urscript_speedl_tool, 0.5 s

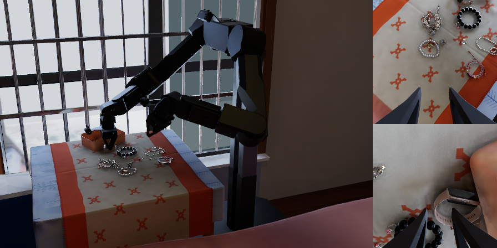R -350 764 1800, 0 100 0, -32 0 95, 32. L -133 602 1552, -45 85 26, 50 0 86, 38. Base. Camera 795, 0 34 94, 100 0 0

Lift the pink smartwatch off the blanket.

speedl(in_tool([0.002, 0.000, 0.029, 0.00, 0.00, -0.01]), a=5) # right
rq_move(170) # right
speedl(in_tool([0.000, 0.000, 0.000, 0.00, 0.00, 0.00]), a=5) # left
rq_move(160) # left
set_base([0.000, 0.000, 0.000])
